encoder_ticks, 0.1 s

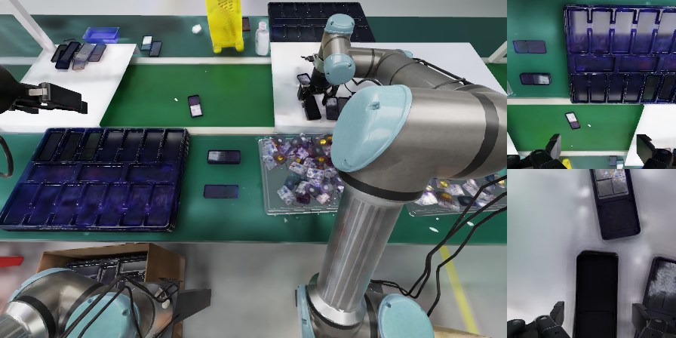R joints 85 -54 78 -114 -90 -192, 717 -237 90, -1 0 -100, 12 -99 0, 80. L joints 73 -126 111 -103 -81 -15, 374 370 436, 49 1 -87, -1 100 0, 88. Camera 77 2 762, 46 0 -89, 0 -100 0
3013,1436,2933,755,1025,-140,80,2876,613,3308,879,1123,1872,88

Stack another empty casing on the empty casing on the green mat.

3015,1447,2934,741,1025,-139,80,2876,613,3308,879,1123,1872,88
